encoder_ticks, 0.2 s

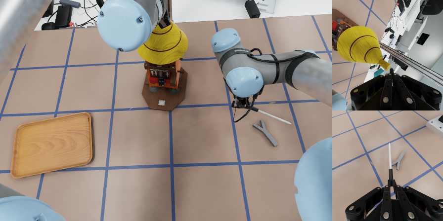R joints 96 -66 103 -114 -113 -233, 516 -289 71, -20 -41 -89, -88 48 -2, 12. L joints -113 -118 -53 -219 -103 54, 675 7 416, 85 -15 -50, 51 42 75, 0. Camera 166 -19 798, 42 4 -91, -3 -100 -5
3139,1302,3222,748,766,-602,12,760,707,1449,-448,879,2658,0

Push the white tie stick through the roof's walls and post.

3117,1289,3199,769,821,-455,0,759,711,1434,-437,878,2658,0
